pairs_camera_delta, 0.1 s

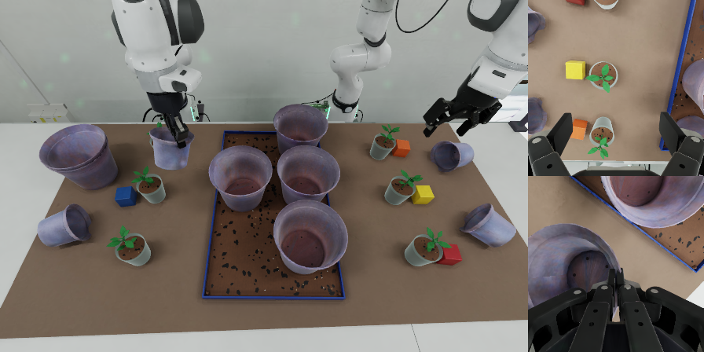R -226 -89 699, 2 69 72, 58 58 -57, 5. L 452 -105 656, -6 58 82, -100 3 -9, 88. Camera 802, 2 -58 -81

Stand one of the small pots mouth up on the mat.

R: position x=-4 y=+66 z=+20 rotation rx=+13.5 ry=+9.4 rz=+1.0 grip=-5
